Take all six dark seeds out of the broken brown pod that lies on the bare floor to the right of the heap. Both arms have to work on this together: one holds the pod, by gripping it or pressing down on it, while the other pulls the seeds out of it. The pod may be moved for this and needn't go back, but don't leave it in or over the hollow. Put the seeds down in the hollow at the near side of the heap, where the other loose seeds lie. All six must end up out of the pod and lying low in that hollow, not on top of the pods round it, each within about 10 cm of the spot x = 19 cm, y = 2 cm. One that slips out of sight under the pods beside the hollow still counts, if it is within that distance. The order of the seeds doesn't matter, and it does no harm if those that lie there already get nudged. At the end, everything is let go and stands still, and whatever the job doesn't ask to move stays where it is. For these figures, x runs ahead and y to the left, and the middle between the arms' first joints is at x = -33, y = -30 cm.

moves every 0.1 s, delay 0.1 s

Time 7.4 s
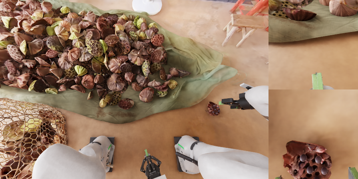C571 R665670278492600504595509470087e613525212 L520667210472539588595500530000e429596130

R500497497498498496500
R499496496498497496500
R499495494498497495500
R499495494498498495500
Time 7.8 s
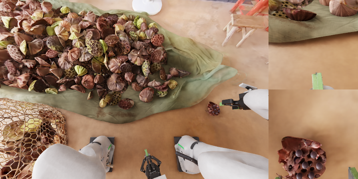C571 R665669276497600501596503473087e612525208 L520667210472539588595500530000e430595130

R499498496499499497500
hold
hold
hold
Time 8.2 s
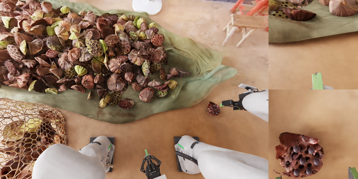C571 R665668275501600500597499475087e611525207 L520667210472539588595500530000e430595130

hold
R498507506
R496514512500502500500
R494524519500503500500
R494527522500504500500
R494530520500503500500
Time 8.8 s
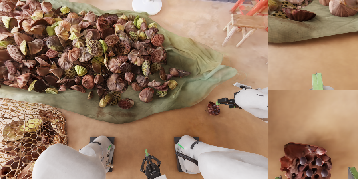C571 R663674280500600500596500471087e611526218 L520667210472539588595500530000e430595130

R495531517500503500500
R497531509
R499530502
R499519495
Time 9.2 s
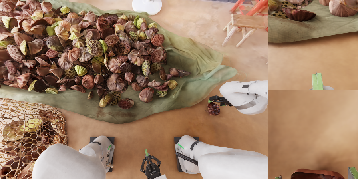C571 R661687284500600499595499468087e609530239 L520667210472539588595500530000e430595130

R498509493
R496502493
R496502490
R497501494500500499460
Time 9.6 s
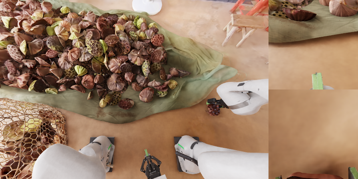C571 R660692281500600499595500468087e610532244 L520667210472539588595500530000e430595130

R498500499500500500460
R498499501500500500460
R499500500500500500460
R499500500500500500460
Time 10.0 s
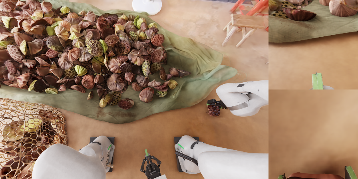C571 R660692280501600500595499468080e610532243 L520667210472539588595500530000e430595130

R499500500500500500460
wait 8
R500495500
R500490500
R500479500
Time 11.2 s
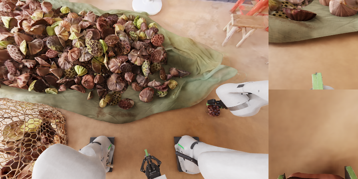C571 R660691280501600500595499468080e610531241 L520667210472539588595500530000e430595130

R500472500
R500475499
R500483498
R502494498
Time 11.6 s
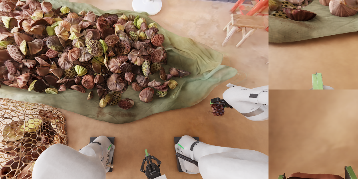C571 R660681281501600500595500468080e610527228 L520667210472539588595500530000e430595130

hold
hold
hold
hold
hold
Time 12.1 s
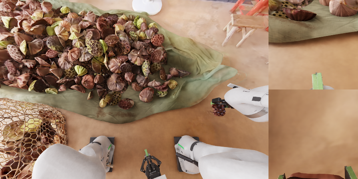C571 R660680280501600500595499468080e611526225 L520667210472539588595500530000e430595130

hold
hold
hold
hold
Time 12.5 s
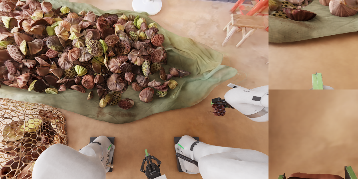C571 R660680280501600500595499468080e611526225 L520667210472539588595500530000e430595130

R491497501500496500490
R483493501500492500490
R472487502500490500490
R469484501501488500490
R468484501500488500490
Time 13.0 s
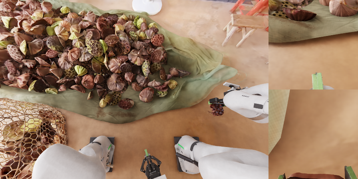C571 R652677281501600500598499481080e611525217 L520667210472539588595500530000e430595130

R468486501500488500490
R468486502500488499490
R468486502501489499490
R468486500500489500490
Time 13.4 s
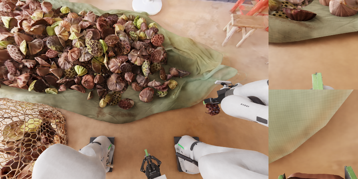C571 R638671283501600500600499499080e611525203 L520667210472539588595500530000e430595130

R468486501500488500490
R467487503500487499490
R467489503500487499490
R467490502500486500490
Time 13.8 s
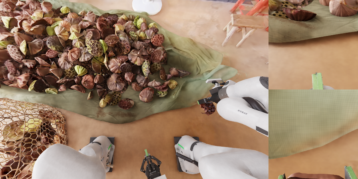C571 R624666284501600500598499518080e610526194 L520667210472539588595500530000e430595130

R467490503500486500490
R466491503500486500490
R465493503500485500490
R465494503501485500490
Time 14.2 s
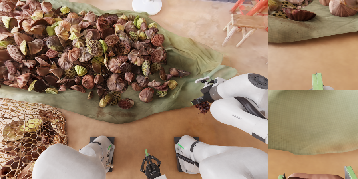C571 R610662285501600500592499539080e612527190 L520667210472539588595500530000e430595130

R466494502501486500490
R466495499500487500490
R465495499500487500490e510502502
R465495498500487500490e510502502
